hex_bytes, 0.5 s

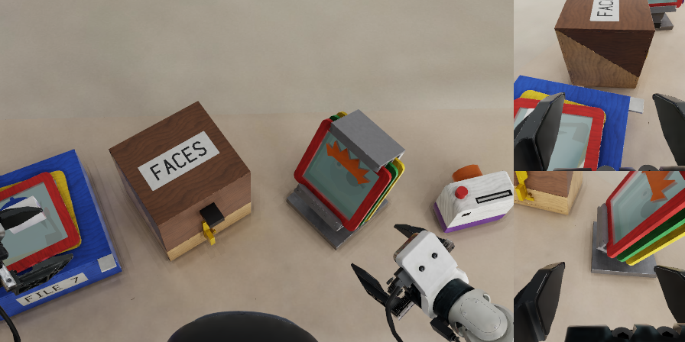R 160 752 272, -55 48 69, 71 -15 68, 72. L -244 708 274, 70 43 57, 61 4 -79, 68. Camera 859, 1 89 45, 100 -1 0

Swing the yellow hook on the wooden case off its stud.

8AE623A2A82B88D862A1173F6346F28DB771755510
